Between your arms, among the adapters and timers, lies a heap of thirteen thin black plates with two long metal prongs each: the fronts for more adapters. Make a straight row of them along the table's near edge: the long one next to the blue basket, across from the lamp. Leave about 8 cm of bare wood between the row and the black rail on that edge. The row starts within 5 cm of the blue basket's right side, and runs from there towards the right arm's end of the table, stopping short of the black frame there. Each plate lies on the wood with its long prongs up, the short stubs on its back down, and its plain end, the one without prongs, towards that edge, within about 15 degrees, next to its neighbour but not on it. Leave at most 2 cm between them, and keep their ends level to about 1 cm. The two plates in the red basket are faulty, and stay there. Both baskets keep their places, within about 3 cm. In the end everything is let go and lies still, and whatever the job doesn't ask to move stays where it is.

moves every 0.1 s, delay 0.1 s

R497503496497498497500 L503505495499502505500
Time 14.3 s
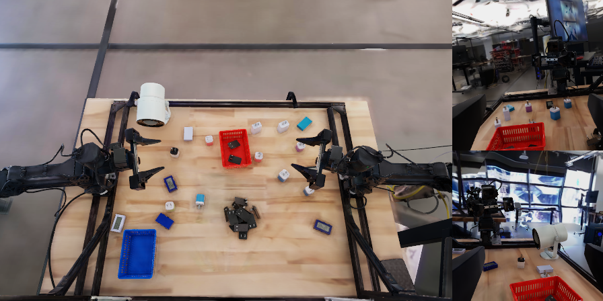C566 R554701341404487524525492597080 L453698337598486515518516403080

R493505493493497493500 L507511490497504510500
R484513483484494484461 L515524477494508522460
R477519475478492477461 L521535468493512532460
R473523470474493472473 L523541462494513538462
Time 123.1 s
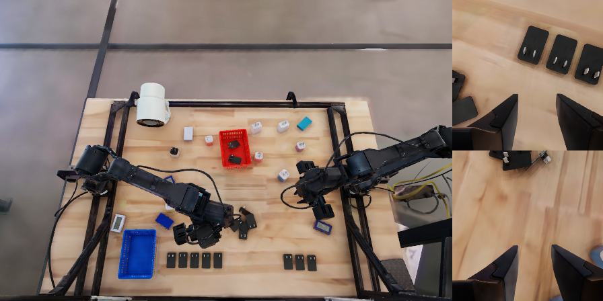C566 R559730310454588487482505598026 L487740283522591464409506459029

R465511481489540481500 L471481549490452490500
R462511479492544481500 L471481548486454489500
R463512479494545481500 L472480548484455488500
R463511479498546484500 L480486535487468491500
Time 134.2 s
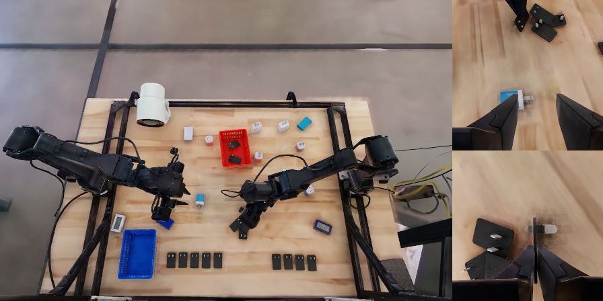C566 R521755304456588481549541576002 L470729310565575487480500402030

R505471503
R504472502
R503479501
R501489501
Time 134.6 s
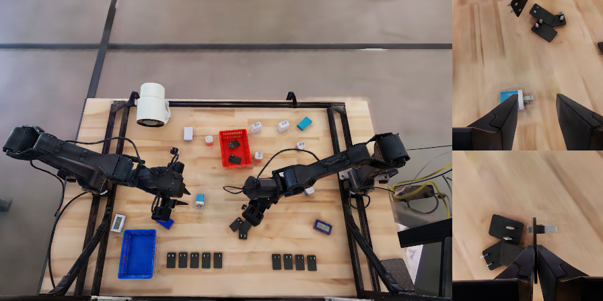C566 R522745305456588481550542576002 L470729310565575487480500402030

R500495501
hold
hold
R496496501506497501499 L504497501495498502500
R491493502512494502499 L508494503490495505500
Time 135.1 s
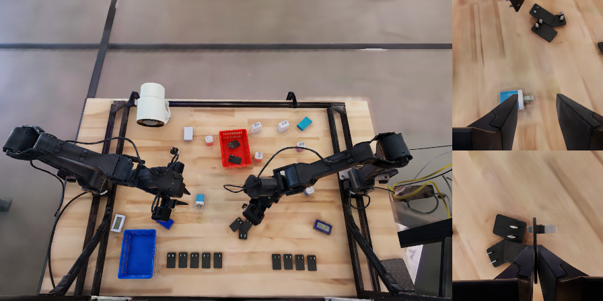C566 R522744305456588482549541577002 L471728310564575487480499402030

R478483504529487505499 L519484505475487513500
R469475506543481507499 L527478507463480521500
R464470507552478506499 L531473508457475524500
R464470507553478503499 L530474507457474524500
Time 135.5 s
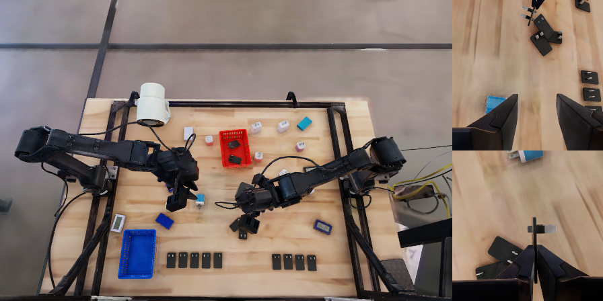C566 R511736307448584516524497597002 L480720313552579467512455411030

R464469506552481500499 L522482505469481518500
R464470507551483498499 L514488504480488511500
R475479505537489497499 L506496501492496505500
R485486503523494498499 L502498500497499501500
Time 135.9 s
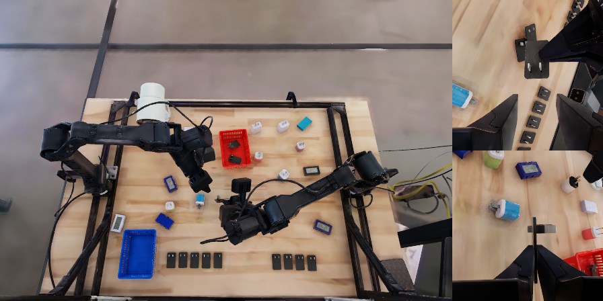C566 R498725309440561552500435576002 L487715315546575452538435435030

R493494501509498499499
R497496499503499500499
hold
hold
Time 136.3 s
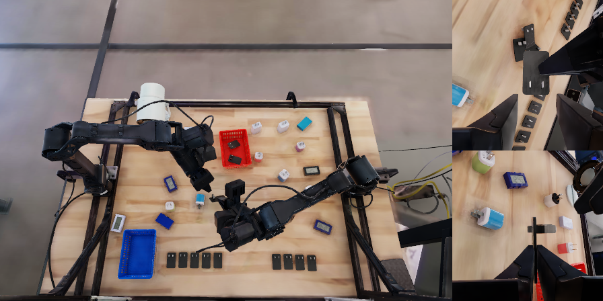C566 R496724309440558555498430572002 L487715315546575452538434435030

hold
L502502498
L503505496499501500500
L506511491498502500500
L508515488
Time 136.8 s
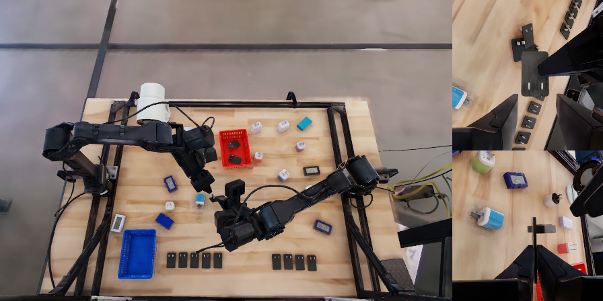C566 R496724309440558555498430572002 L488717313546574450536434435030

L508514489
L507512491
L505507495
L503505497
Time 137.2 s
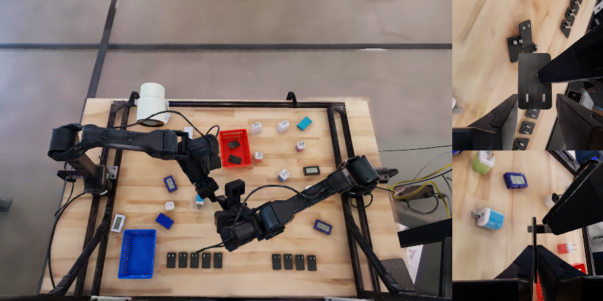C566 R496724309440558555498430572002 L491721309545573450536433435030

L501502499499500500479
L501501500500500500479
L500501500500500500487
L500500500500500500495
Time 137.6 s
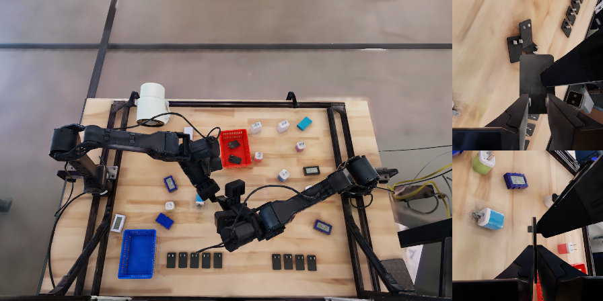C566 R496724309440558555498430572002 L491722309545573449536433435015

L500501500500500500495
L501500500500500500495
R500500501500500500515 L500500500
R500500502500501500515
R500500501500500500511
hold
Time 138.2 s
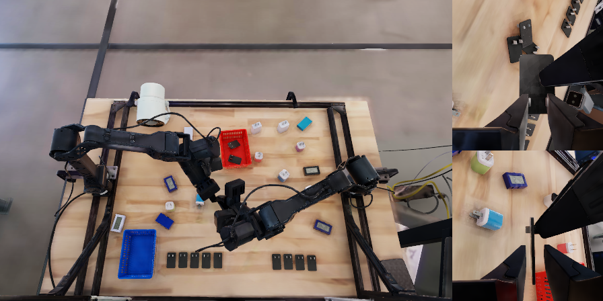C566 R496723309440558555499430572015 L491722309545573449536433435015

hold
hold
hold
R503497497 L499501501
R506495494 L497504502
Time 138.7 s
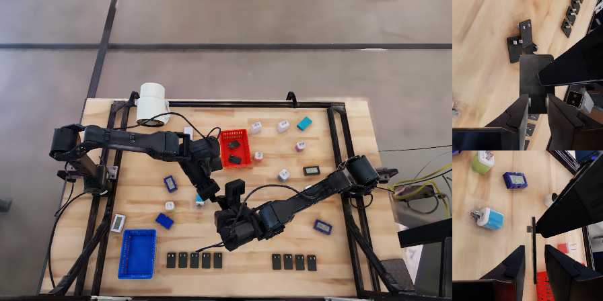C566 R496724309440558555498430572015 L491722309545573449536433435015

R520492490497499499500 L495505505
R532490488493499498500 L494505507
R550499495486497495511 L496504504
R561508503479495493511 L499502501
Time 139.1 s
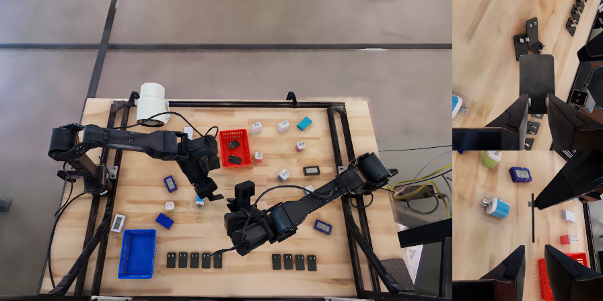C566 R506720306440563550496435576017 L489724311545573449537433435015

R566513506476494493507 L501501498501502499490
R567513506475494493500 L501502496502504498490
R567512507475494494500 L506508483510519493504
R567512506475493494500 L511515472517532489500
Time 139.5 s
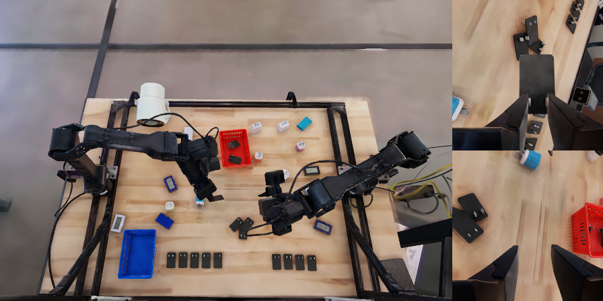C566 R536725309446582518483468593026 L490726308543574448528435429015

R565512506477493495500 L513521463522543485500
R562511505477493496500 L514524460523547484490
R541508503484496498500 L515523458521551483490
R523504501491498499500 L515523458520552483504
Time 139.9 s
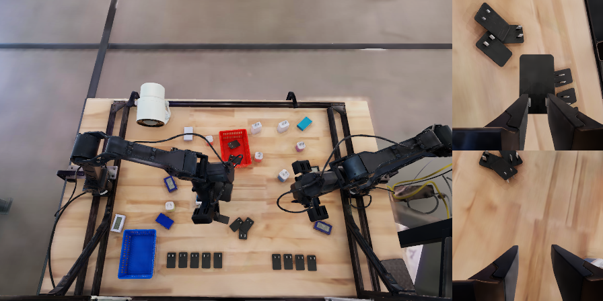C566 R557728311450586491475496597026 L495734295528581448471456415015

R509501500 L515523458517553483500
R503500500 L515524458516554483500
L514523459513553484490
L513523461512552485490
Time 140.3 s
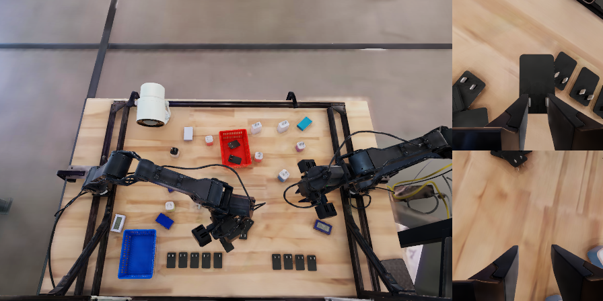C566 R561729312451586486474501597026 L502745276507588454407489464015

L510524472508537490504
L507525484504522494500
L504522494501508498500
L501517498501503499490
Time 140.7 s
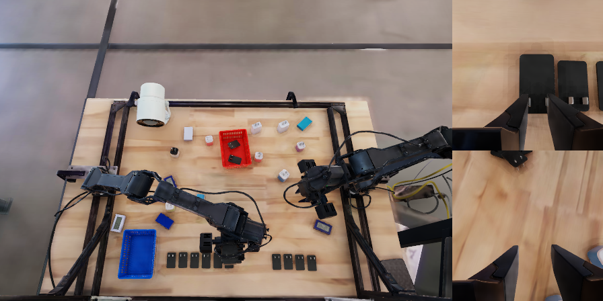C566 R561729312451586486474501597026 L504754268499591458400499499015

L500509499
L500505501500499500504
L501501501500499500514
L500502501500500501509
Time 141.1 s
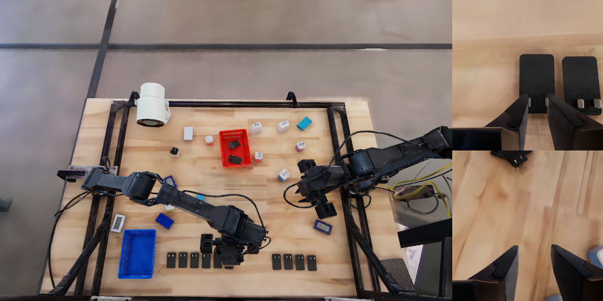C566 R561729312451586486474501597026 L504757268499591459400500501017

L501500500500500500505
hold
hold
hold
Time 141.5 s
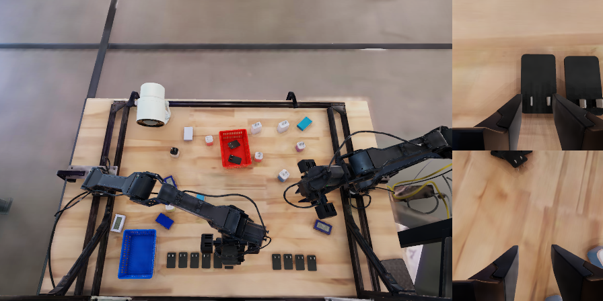C566 R561729312451586486474501597026 L504758268499591459400500501023

L500494501
L500489502
L499477505500499500500
L498468508500498500500
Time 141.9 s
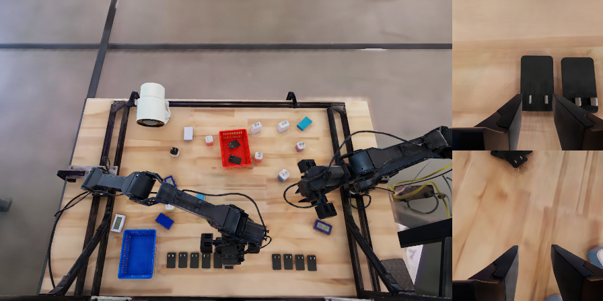C566 R561729312451586486474501597026 L504754269499591459400499501023

R500501500 L489468518500487498507
R499501500 L480475527501477496507
R487504497501496497500 L472483536500468496505
R477508493503493494500 L470485539499464494500
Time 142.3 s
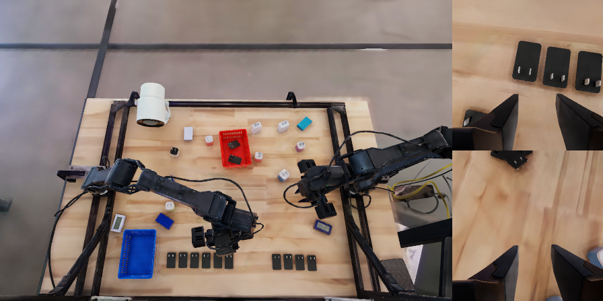C566 R559729312452586486473501596026 L497742278514592462403504474029

R463510489504489492500 L468486539497462493500
R456513487504488490500 L468485539495461493500
R452515486504487488500 L468484540491462492500
R452515486504487488500 L467484540489462491500
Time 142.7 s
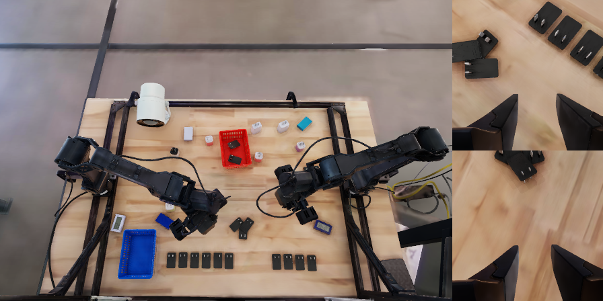C566 R543735306467593485458500591026 L484735294541587473431510428029

R452515486504486488500 L467485539487463491500
R452515486505486488500 L468485538486464490500
R453514486505487489500 L477489528489474492500
R454514486504487489500 L485494518493484495500
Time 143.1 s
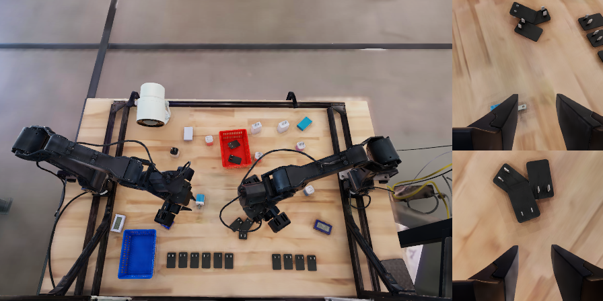C566 R526740301484598486444502583026 L473730307561578483470503405029

R467511491503491492500 L494497508497494498500
R479507495502494495500 L498499503
R490503497501498498500
R497502499
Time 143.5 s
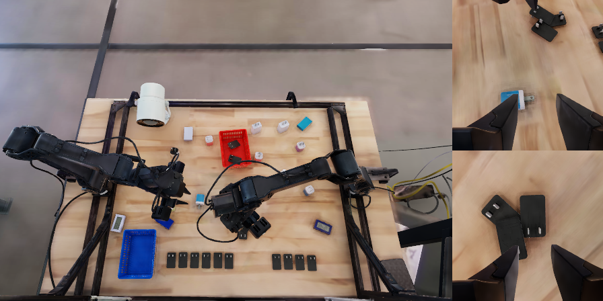C566 R515744298495599489435505576026 L470729310565575486479500402029

hold
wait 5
R500505499
R501511499
R500520500500500499500
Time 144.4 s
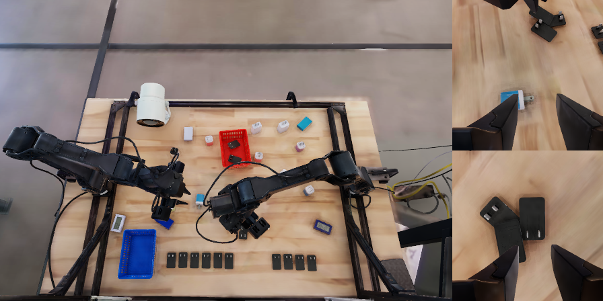C566 R514746298496599489435505575026 L470729310565575486479500402029

R500526500
R499524499
R499520498
R500512499
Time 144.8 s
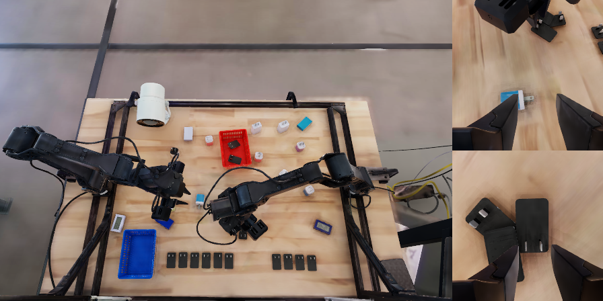C566 R514755297496599489435506575026 L470729310565575486479500402029

R500508499
R500504499500500499483
R500502499499500499483
R500501500500500500490
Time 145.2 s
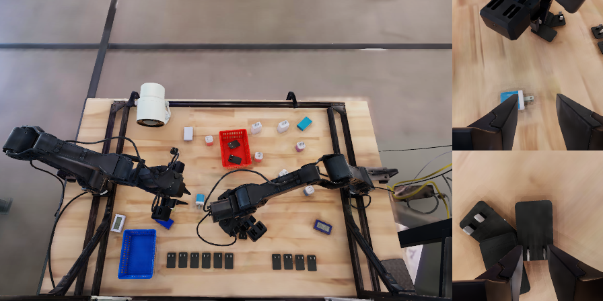C566 R514757297497599489435506575017 L470729310565575486479500402029

R500500501500500500494
R501501500500499500494
R500500500500500500494
R500497500
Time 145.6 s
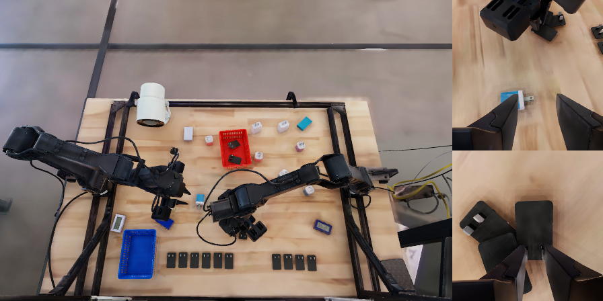C566 R514757297497599489435506575015 L470729310565575486479500402029

R500494500
R500481501
R501470502
R500470501
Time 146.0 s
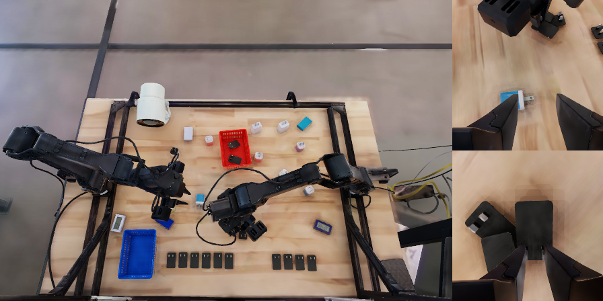C566 R514751297497599489435506576015 L470729310565575486479500402029

R501479501
R499489500
R499496501
hold
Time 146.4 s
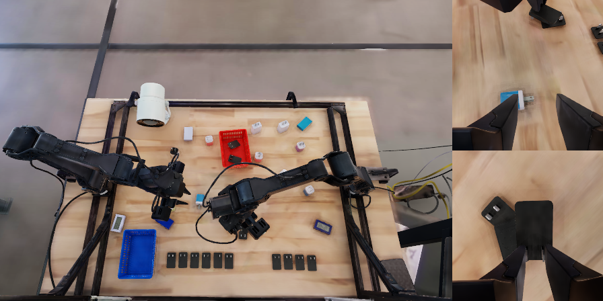C566 R514745297497599489435506576015 L470729310565575486479500402029

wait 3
R505500493501494500490
R510502486501488500490
R522504466503473499490
R532505452505462498490
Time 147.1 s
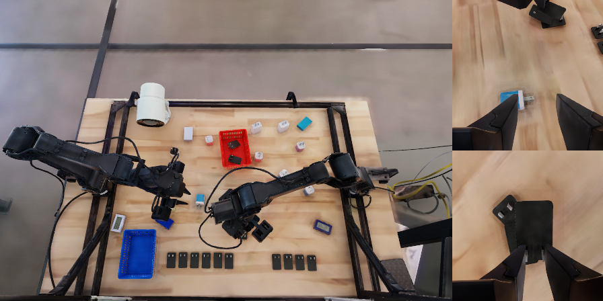C566 R517746293499599490426506567015 L470729310565575486479500402029

R537505443506456498490
R537507444506456498490
R528513458504466499490
R518518472503477499490
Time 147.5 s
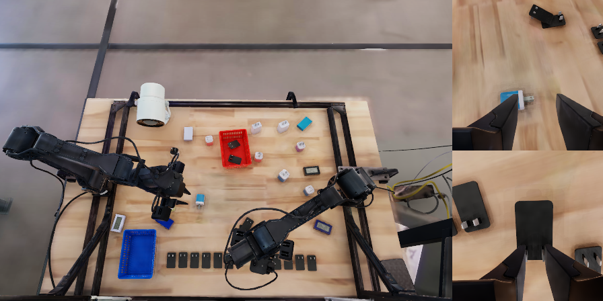C566 R533749270505600499401505510015 L470729310565575486479500402029

R507519489501490499490
R503517496501497500490
R500511500
R500507500
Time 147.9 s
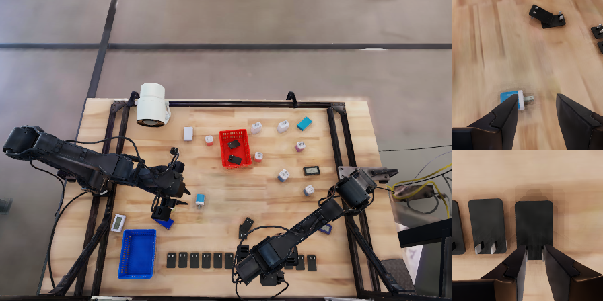C566 R535756267506600500400506502015 L470729310565575486479500402029

R500502500499500500514
R500501501500500500508
R500500500500500500506
hold
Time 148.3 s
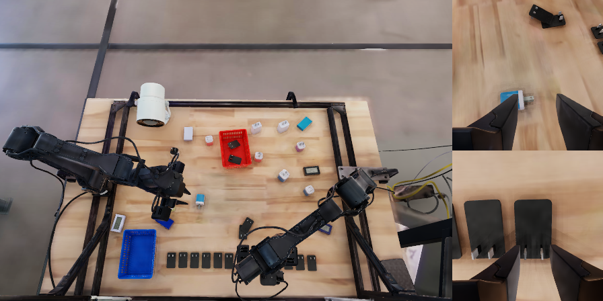C566 R535757268506600500400506503023 L470729310565575486479500402029

hold
hold
R500494499
R499489500
R498477502499501500500
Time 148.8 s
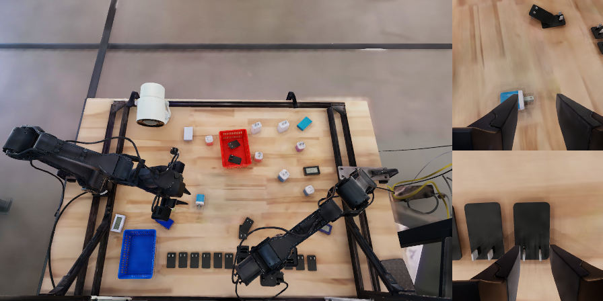C566 R534755267505600500400505502023 L470729310565575486479500402029

R498468505500503500500
R489475523500515500518
R479487540499527499518
R472498555498538498512
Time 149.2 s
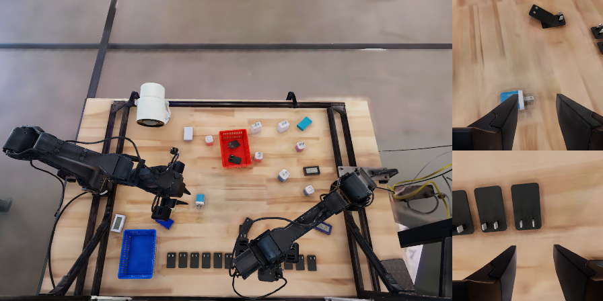C566 R530746276506600499403506522039 L470729310565575486479500402029

R471502558498540498500
R478503544499530499500
R485502528500520499500
R494500510500508500500
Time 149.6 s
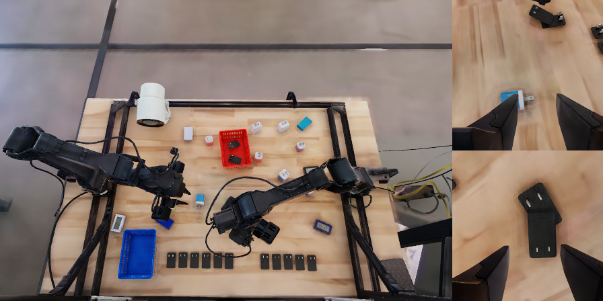C566 R521747293506600495420508560041 L470729310565575486479500402029

R499501503
hold
hold
hold
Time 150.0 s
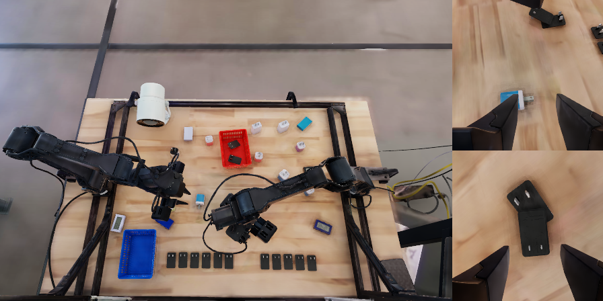C566 R520747294506600495422508562041 L470729310565575486479500402029

hold
R500504500500498499500
R501508501502496499500
R500514501502494499500
R502520501503493498500
